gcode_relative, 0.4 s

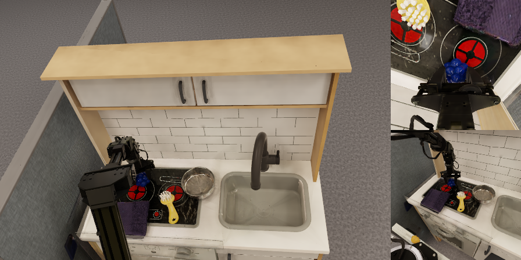R 370 106 22, 0 0 -100, -44 90 0, 39. Camera -192 -257 882, 65 20 -74, 15 -98 -13

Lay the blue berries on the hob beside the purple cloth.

G91 G1 X0.4 Y-0.3 Z1.1 A0.0 B-0.2 C-0.1 S0.0
